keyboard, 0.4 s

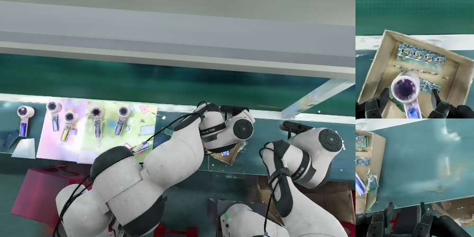R 424 978 98, 0 100 0, 97 0 -26, 48. L 234 1077 227, 5 97 22, 99 -3 -11, 72. Camera 1181, 0 97 25, 100 0 0

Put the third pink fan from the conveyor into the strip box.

L> a24 r55 s20
